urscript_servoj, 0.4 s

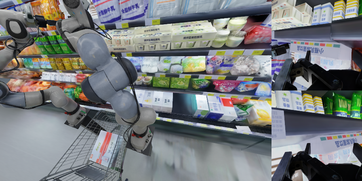R joints 16 -13 29 -97 9 151 8, 447 143 251, 62 65 -43, -65 74 17, 88. L joints -26 -51 18 -122 -18 132 25, 428 312 254, 73 -54 -42, 53 84 -16, 88. Camera -230 -561 442, 55 34 -76, 33 -93 -18
servoj([0.2725, -0.2240, 0.5110, -1.6913, 0.1527, 2.6300, 0.1416]) # right
rq_move(0) # right
servoj([-0.4479, -0.8858, 0.3114, -2.1305, -0.3177, 2.2972, 0.4306]) # left
rq_move(0) # left

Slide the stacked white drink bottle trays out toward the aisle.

servoj([0.2761, -0.0901, 0.5181, -1.5800, 0.1035, 2.6388, 0.1130]) # right
servoj([-0.5074, -0.7754, 0.3461, -2.0817, -0.3398, 2.3571, 0.4628]) # left
